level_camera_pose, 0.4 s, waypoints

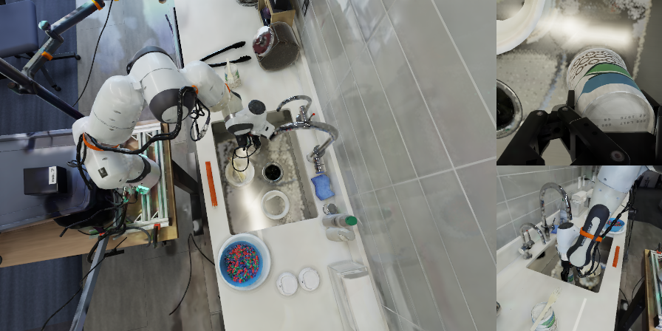R 29 1159 433, -2 100 -3, -29 3 96, 68. Camera 1244, 0 97 25, 100 0 0
R507790358498600497471503596068

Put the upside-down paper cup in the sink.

R509792359499600500471500596068
